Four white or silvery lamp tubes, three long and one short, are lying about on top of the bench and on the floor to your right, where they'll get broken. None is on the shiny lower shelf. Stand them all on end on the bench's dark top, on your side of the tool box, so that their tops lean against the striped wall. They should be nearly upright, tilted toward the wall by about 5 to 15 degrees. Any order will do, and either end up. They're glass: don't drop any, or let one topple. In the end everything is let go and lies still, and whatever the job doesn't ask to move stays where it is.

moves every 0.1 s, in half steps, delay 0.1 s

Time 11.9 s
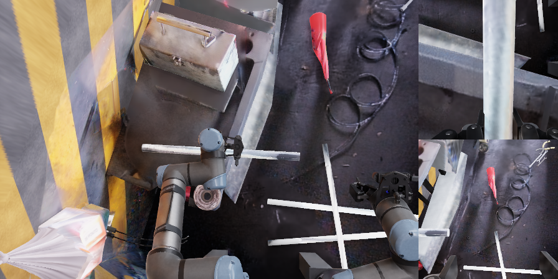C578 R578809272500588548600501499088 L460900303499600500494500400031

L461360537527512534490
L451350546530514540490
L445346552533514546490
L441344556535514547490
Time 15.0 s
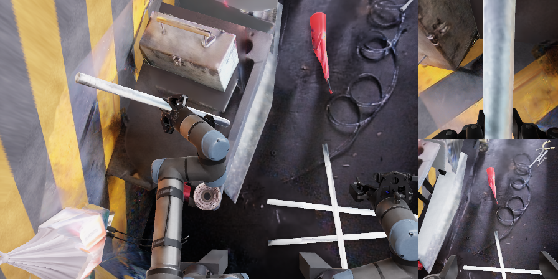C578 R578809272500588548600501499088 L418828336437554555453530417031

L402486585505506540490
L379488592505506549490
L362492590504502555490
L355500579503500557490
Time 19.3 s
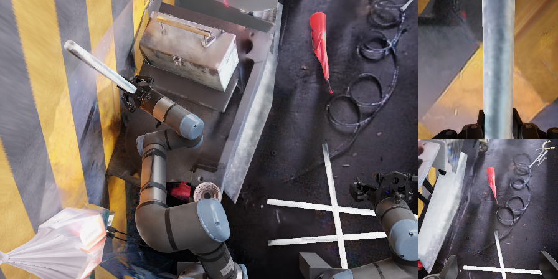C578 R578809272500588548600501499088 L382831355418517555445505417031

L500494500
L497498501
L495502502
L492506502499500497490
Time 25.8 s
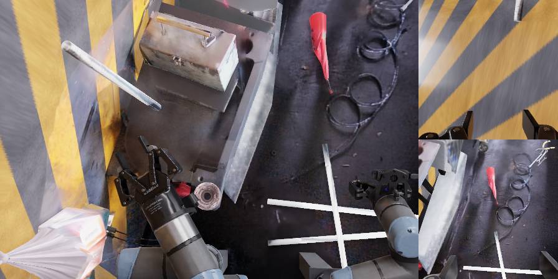C578 R578811275500588547600500499088 L434701282449503586416520449057

R489612634485496494500
R492646656482496495500
R500682670481496494500
R502652634484496496500
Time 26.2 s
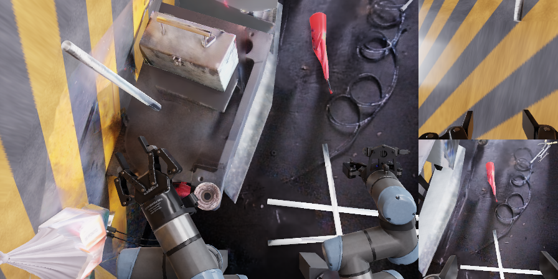C578 R576824292502591542600498501088 L434701282449503586416520449057

R511680635481496496500
R520712635480496495500
R519676605483496497500
R529716608481496496500
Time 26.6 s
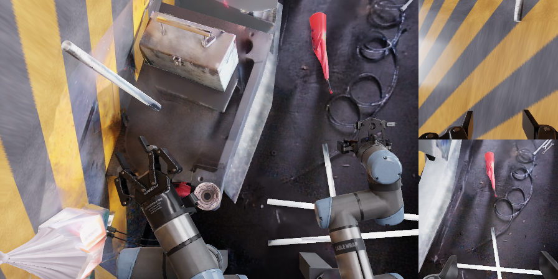C578 R577847309503594535600496503088 L434701282449503586416520449057

R540752601480496498500
R535708577485498498500
R546748569482496499500
R555780554479496500500
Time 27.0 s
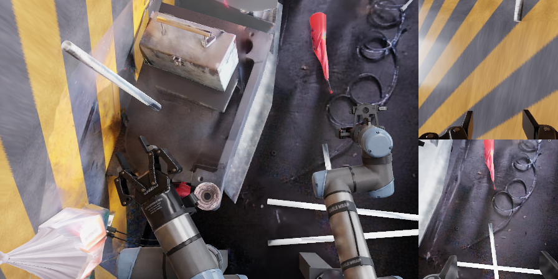C578 R581873320503596528600495504088 L434701282449503586416520449057

R546728537484496500500
R553760521481496501500
R560780499480496503500
R548726493485498503500
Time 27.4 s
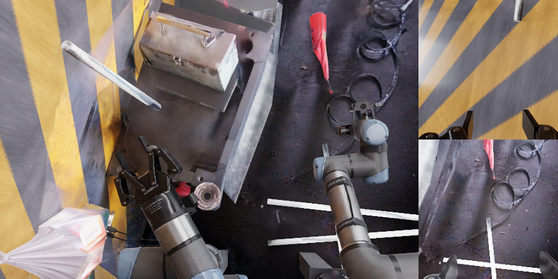C578 R588903325503598520600496506088 L434701282449503586416520449057

R553748475482498504500
R555756455482496504500
R543704460485498503500
R546714443485496503500
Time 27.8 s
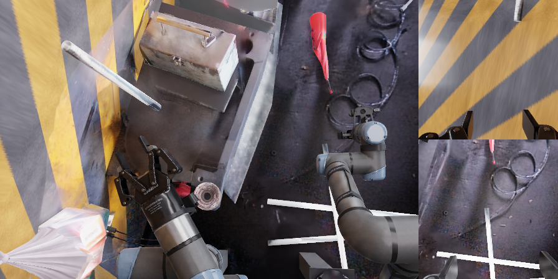C578 R594933322501599513600498508088 L434701282449503586416520449057

R544710431486498504500
R541710420486498504500
R538696416488498505500
R530666423489498503500
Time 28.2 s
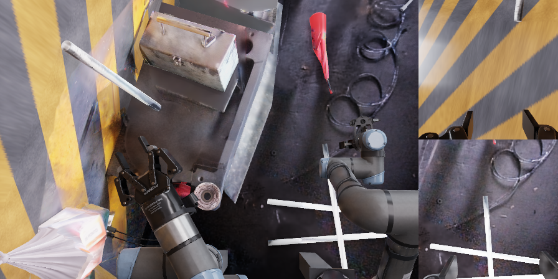C578 R598954316500600508600499509088 L434701282449503586416520449057

R521622438492498502500
R515578458495498502500
R508546474
R503524486
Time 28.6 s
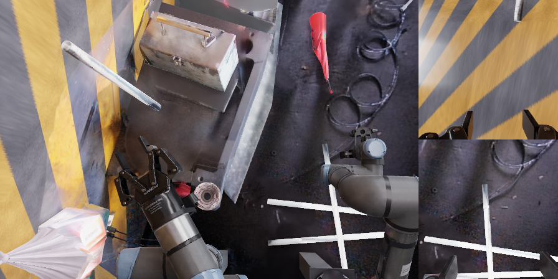C578 R601970308499600505600501510088 L434701282449503586416520449057

R502512492
R500506496
R501504498
hold
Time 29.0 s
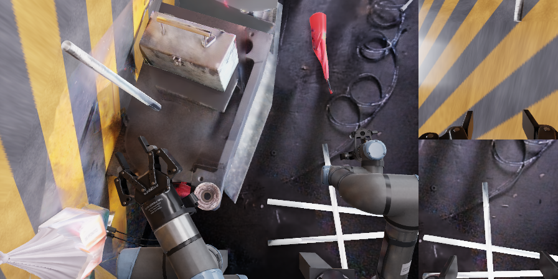C578 R602973307499600504600501510088 L434701282449503586416520449057

hold
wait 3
R501504503
R503524506
R506554510
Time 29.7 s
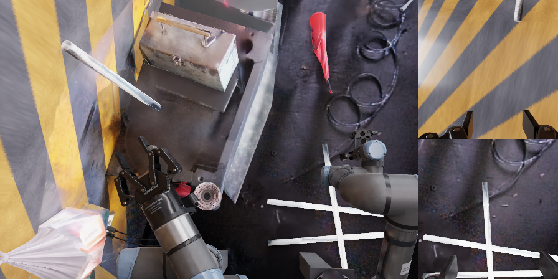C578 R602973307499600504600501510088 L434701282449503586416520449057

R511594513
R515636513
R520678509
R523718499498498499500
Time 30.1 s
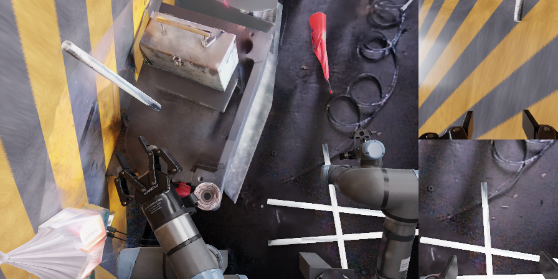C578 R603983308499600504600501510088 L434701282449503586416520449057

R524752482
R518704480
R520724461
R520746436497498498500
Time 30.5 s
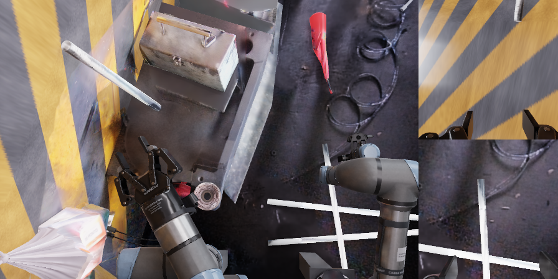C578 R606999307499600503599501511088 L434701282449503586416520449057

R516698443
R516728415
R512748385
R509700402
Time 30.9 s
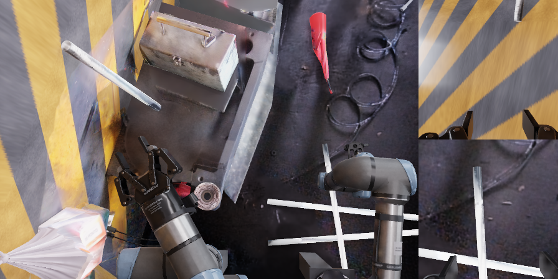C578 R608999299499600502599501511088 L434701282449503586416520449057

R507720370
R504730342498498499500
R502682366
R500694337
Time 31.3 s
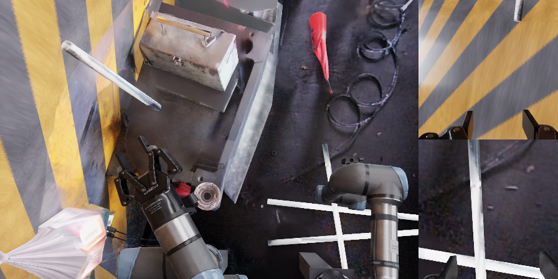C578 R608999286499600502599500511088 L434701282449503586416520449057

R496694316
R496652348
R492652328498500499500
R489644319
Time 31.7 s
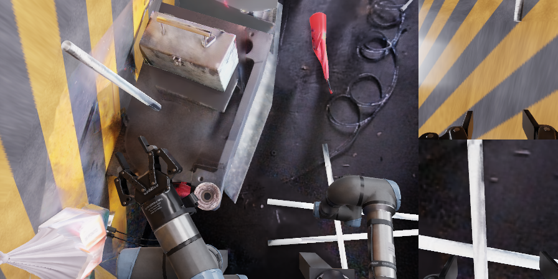C578 R608999267500600501599500512088 L434701282449503586416520449057

R486638309
R485626315498498499500
R485602335
R488574374
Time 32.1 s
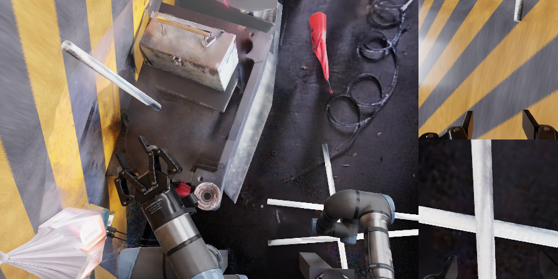C578 R606999242500600501599500512088 L434701282449503586416520449057

R492546417
R495526451
R498512476
R500506488
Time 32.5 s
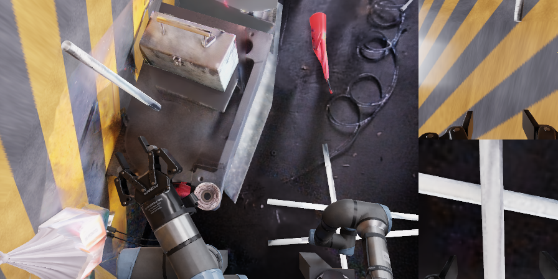C578 R605999233500600500599500513088 L434701282449503586416520449057

R500502496
hold
hold
hold
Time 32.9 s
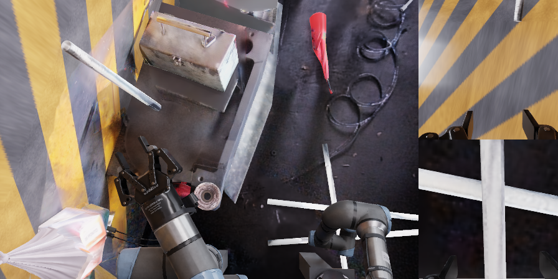C578 R605999232500600501599500513088 L434701282449503586416520449057

hold
R501516503
R499552502
R497586501
R495592497
R495574497
R498548496
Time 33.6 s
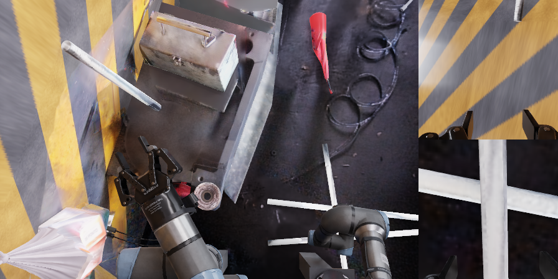C578 R605999232500600501599500513088 L434701282449503586416520449057

R498526496
R499514497
R499506497
hold
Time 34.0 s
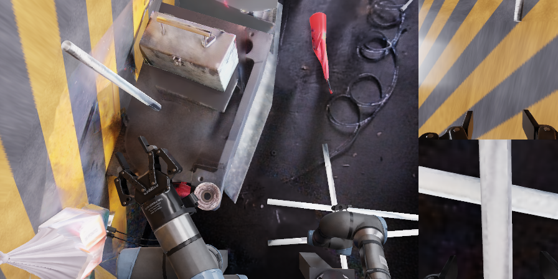C578 R605999232500600501599500513088 L434701282449503586416520449057

hold
hold
hold
hold
R499500502498502499460
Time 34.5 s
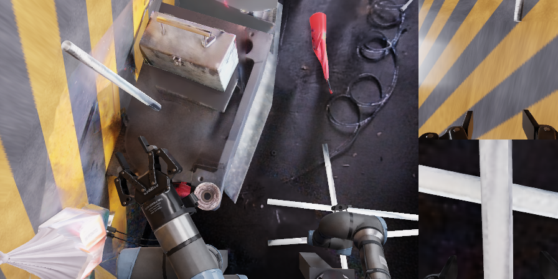C578 R605999232500600500599500513088 L434701282449503586416520449057

R499500502498502499460
R500500500498500499460
hold
R501498503500500500460
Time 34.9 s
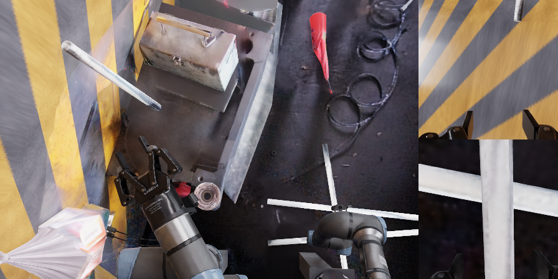C578 R605999231500600500599500512069 L434701282449503586416520449057

R501498503500500500460
R501500503502500501460
R501500503502500501460
R500500500502500501461
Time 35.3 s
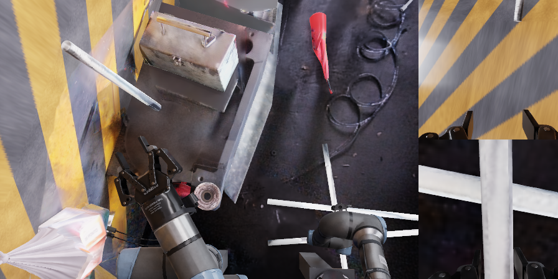C578 R605999232500600500599500513032 L434701282449503586416520449057

R500500500500500500469
R500500500500500500469
R498500499500500500469
R498500499
R498500499
R501500498
hold
R501490498
R501478498
R500452504499500502490
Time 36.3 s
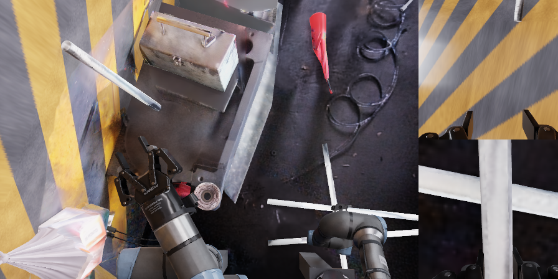C578 R605999231500600500599500513032 L434701282449503586416520449057

R500430516498500503490
R494400531497498510490
R491376545495496513490
R481352554497494517490
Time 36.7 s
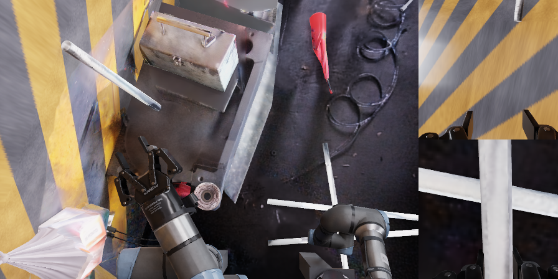C578 R605999233498600499599502513032 L434701282449503586416520449057

R475334560499492518490
R478366547501494514490
R473360547502494513490
R471354548505494512490
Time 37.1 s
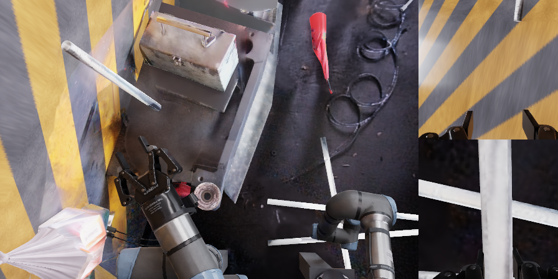C578 R602999240491600498598509516032 L434701282449503586416520449057

R466340552507492513490
R461326556510492515490
R468364544507492511490
R466358545509492512490
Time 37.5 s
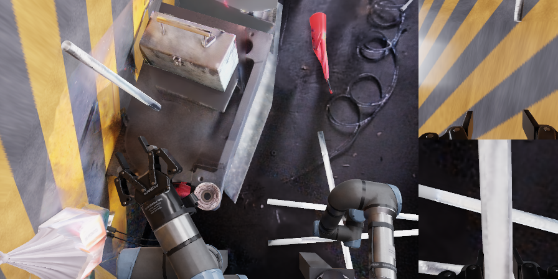C578 R598999245486599500597514519032 L434701282449503586416520449057

R463354546509492512490
R458340550511492513490
R454326552513492514490
R465364542510492510490
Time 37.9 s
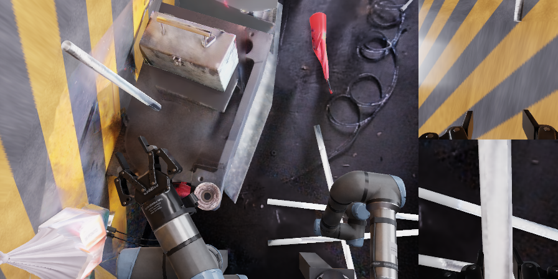C578 R594999250482598503596517522032 L434701282449503586416520449057

R463360541510492510490
R460354542511492509490
R456340546513492510490
R451326550514490512490
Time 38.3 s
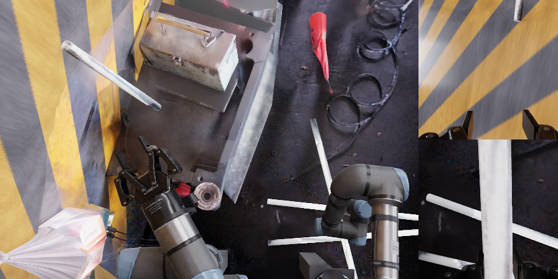C578 R589999255477597507594520526032 L434701282449503586416520449057

R461364540511492509490
R460360539513492510490
R459356541513492510490
R452340544515492511490
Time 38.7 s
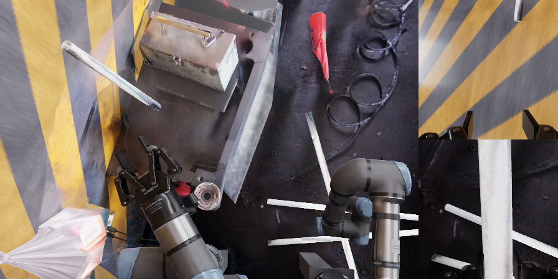C578 R584999260473596511593523530032 L434701282449503586416520449057

R447326548516490512490
R458364538513492510490
R456360537513492510490
R455356539513492510490
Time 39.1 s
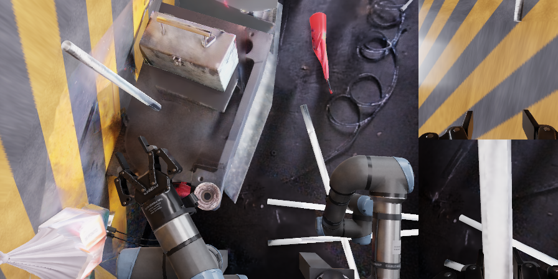C578 R578999266468593516590525535032 L434701282449503586416520449057

R449342542515492511490
R442328545516490509490
R454364536512492507490
R450362536514492508490
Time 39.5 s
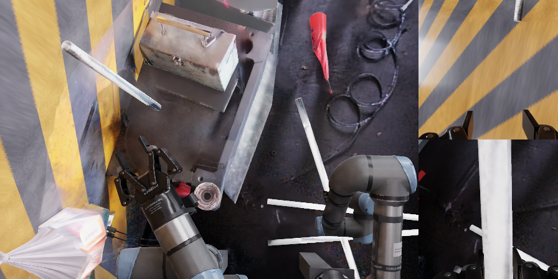C578 R572987271464591520588526540032 L434701282449503586416520449057

R447358537514492508490
R441344540516490509490
R434330543516488509490
R447368532512490507490
